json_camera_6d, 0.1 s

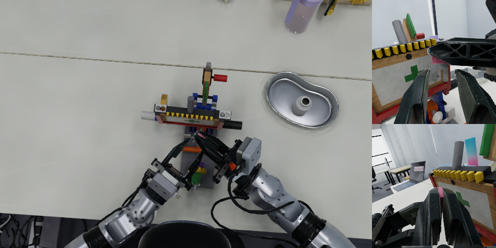R 27 24 784, -77 -64 -1, 55 -67 50, 4. L 17 45 803, 62 -78 -5, 78 63 -3, 29. Camera 925, 0 -29 -96
{"right": {"position": [0.027, 0.024, 0.784], "rotation": [0.333, -0.377, -0.864, 0.549, -0.667, 0.503], "gripper": 0.004}, "left": {"position": [0.017, 0.045, 0.803], "rotation": [-0.054, 0.022, -0.998, 0.779, 0.626, -0.028], "gripper": 0.029}}

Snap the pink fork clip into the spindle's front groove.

{"right": {"position": [0.027, 0.024, 0.784], "rotation": [0.334, -0.376, -0.864, 0.549, -0.667, 0.503], "gripper": 0.000}, "left": {"position": [0.018, 0.045, 0.803], "rotation": [-0.051, 0.020, -0.998, 0.779, 0.626, -0.028], "gripper": 0.030}}
